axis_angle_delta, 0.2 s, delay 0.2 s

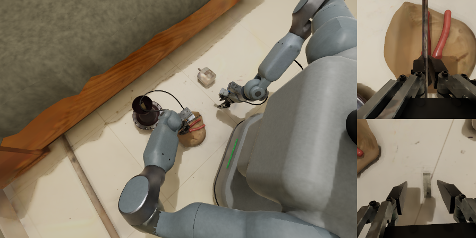R 172 -292 79, 36 0 -93, -2 -100 -1, 50. L 305 -82 96, -19 -31 -93, -86 52 0, 9. Camera 252 174 1056, 11 -27 -96, -92 -40 0

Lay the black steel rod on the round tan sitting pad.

right position: -0.7 -0.8 -0.2; rotation: -0.31 0.63 -0.71 1.5; gripper: 5.0
left position: 1.3 -1.7 -0.1; rotation: 0.10 -0.11 -0.99 7.4; gripper: 0.0
